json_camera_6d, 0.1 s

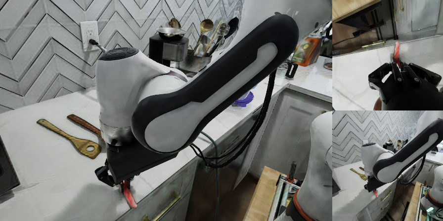R -108 195 540, -8 85 53, -82 24 -51, 14. Camera 471, 7 -85 -53
{"arm": {"position": [-0.108, 0.195, 0.540], "rotation": [0.562, 0.475, -0.677, -0.823, 0.242, -0.513], "gripper": 0.014}}

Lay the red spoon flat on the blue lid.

{"arm": {"position": [-0.095, 0.157, 0.528], "rotation": [0.565, 0.470, -0.678, -0.822, 0.247, -0.514], "gripper": 0.000}}
